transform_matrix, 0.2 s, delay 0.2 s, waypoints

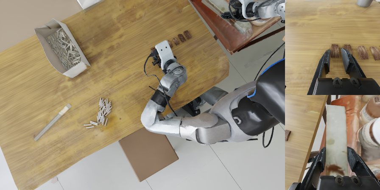R 345 -230 39, 60 15 -79, 23 -97 -1, 45. L 348 108 9, 83 1 -56, 1 -100 -1, 25. Camera 116 299 742, 14 -7 -99, -50 -87 -1
right matrix: 0.766 0.233 0.600 0.345 0.175 -0.972 0.154 -0.230 0.619 -0.014 -0.785 0.039; gripper: 0.045
left matrix: 0.557 0.009 0.830 0.348 0.000 -1.000 0.011 0.108 0.830 -0.006 -0.557 0.009; gripper: 0.025

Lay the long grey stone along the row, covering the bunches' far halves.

right matrix: 0.651 0.502 0.570 0.357 0.372 -0.865 0.336 -0.172 0.661 -0.007 -0.750 0.064; gripper: 0.000
left matrix: 0.509 -0.176 0.842 0.341 -0.095 -0.984 -0.149 0.129 0.855 -0.004 -0.518 0.047; gripper: 0.064
